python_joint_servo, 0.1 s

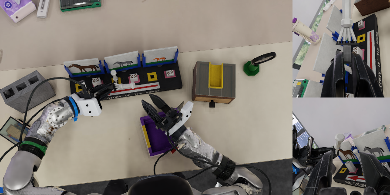R joints -13 -41 37 -33 61 -8 -12, 287 -13 179, 78 60 17, 59 -61 -53, 34. L joints -57 74 -67 8 -36 -32 -21, 342 95 155, 47 -83 -29, -74 -20 -64, 9. Camera 70 17 958, 28 -3 -96, -11 -99 0
right.servo_j([-0.235, -0.711, 0.642, -0.575, 1.069, -0.138, -0.217])
right.gripper.move(0.034)
left.servo_j([-0.989, 1.294, -1.172, 0.133, -0.627, -0.555, -0.375])
left.gripper.move(0.009)

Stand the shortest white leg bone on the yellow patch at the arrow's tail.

right.gripper.move(0.036)
left.servo_j([-0.943, 1.250, -1.174, 0.092, -0.694, -0.559, -0.317])
left.gripper.move(0.000)
